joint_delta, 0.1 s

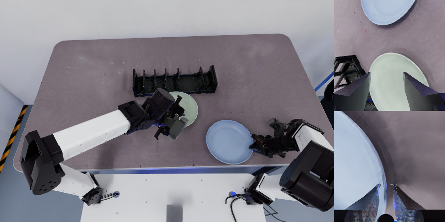R joints -36 78 37 -55 -28 -16, 178 -328 24, 17 45 -88, -32 -82 -48, 16. L joints -51 87 65 -28 5 83, 251 -25 152, 32 -56 -76, -59 51 -63, 41. Camera -87 6 818, 49 2 -87, 1 -100 -2

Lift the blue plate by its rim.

R502499497502495506484 L500500500500500500499
